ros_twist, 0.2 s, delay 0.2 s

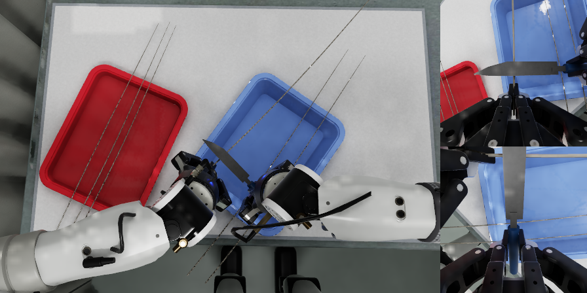R 310 48 145, 7 18 -98, 74 -67 -7, 15. L 350 139 159, 40 -15 -90, -69 -69 -20, 4. Camera 290 113 837, 15 1 -99, 2 -100 -1

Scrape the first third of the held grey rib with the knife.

right_twist: {linear: {x: -0.017, y: 0.024, z: -0.002}, angular: {x: 0.00, y: 0.00, z: 0.00}}
right_gripper: {position: 0.000}
left_twist: {linear: {x: 0.000, y: 0.000, z: 0.000}, angular: {x: 0.00, y: 0.00, z: 0.00}}
left_gripper: {position: 0.002}
